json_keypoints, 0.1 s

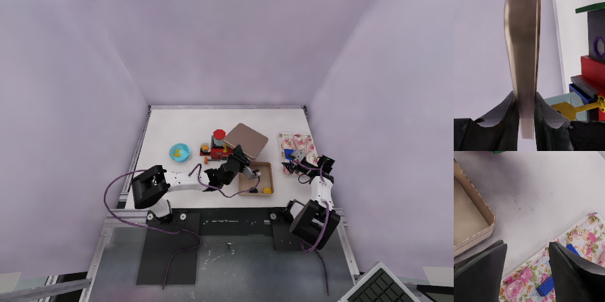R 262 -303 140, 71 64 -30, 71 -63 32, 42. L 281 -53 211, 82 -53 -22, -15 17 -97, 16. Camera -164 14 945, 51 -1 -86, 0 -100 1
{"right": {"points": [177.6, -379.7, 176.1, 240.1, -282.8, 130.5, 284.4, -322.2, 150.4]}, "left": {"points": [183.4, 10.6, 238.3, 278.6, -50.2, 193.7, 284.2, -56.5, 229.1]}}

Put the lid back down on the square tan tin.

{"right": {"points": [165.7, -380.6, 175.2, 223.1, -280.0, 131.2, 268.1, -321.5, 138.1]}, "left": {"points": [179.9, 13.9, 244.1, 276.8, -50.4, 213.0, 279.6, -52.7, 232.6]}}
